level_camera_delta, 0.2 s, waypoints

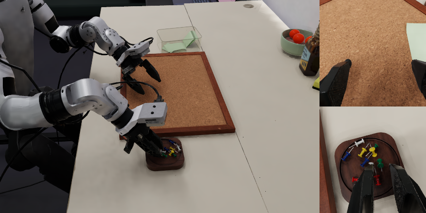R 0 514 458, 66 74 -12, -16 -1 -99, 20. L -27 503 697, 68 58 -45, -55 -1 -84, 73. Camera 549, 0 64 77, 100 0 0

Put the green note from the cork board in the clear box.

R503497498499500499502 L501497486500502499499
